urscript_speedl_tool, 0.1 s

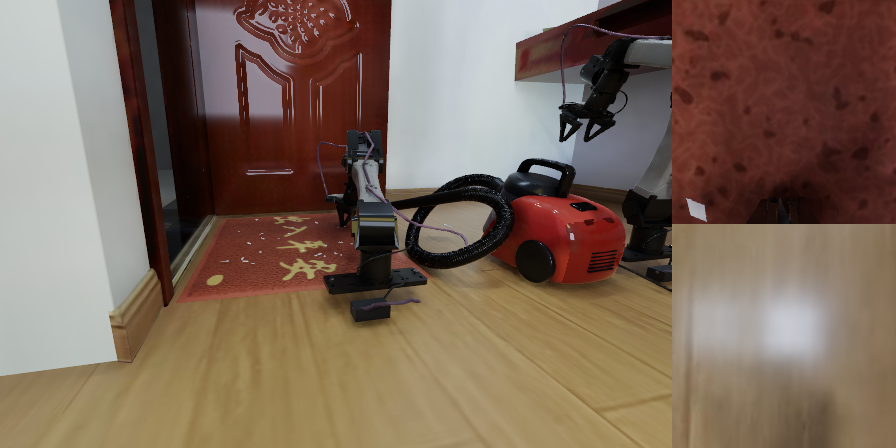R 736 -13 1032, -11 89 45, 97 0 25, 90. L 25 283 1154, -27 95 16, 53 1 84, 4. Camera 306, 0 24 97, 100 0 0

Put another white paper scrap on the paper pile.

speedl(in_tool([0.000, 0.000, 0.000, 0.00, 0.00, 0.00]), a=5) # right
rq_move(0) # right
speedl(in_tool([0.010, -0.007, -0.084, 0.00, 0.00, 0.00]), a=5) # left
rq_move(252) # left
